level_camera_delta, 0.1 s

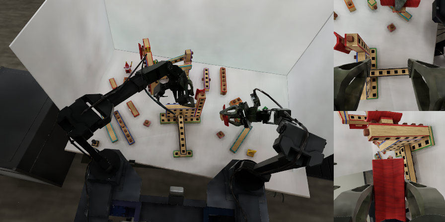R 261 778 427, -82 49 29, 46 87 -17, 43. L 112 696 457, 53 84 -6, -1 -7 -100, 54. Camera 996, 1 87 50, 100 -1 0

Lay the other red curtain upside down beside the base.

R482495505500498509457 L512512499498499499499
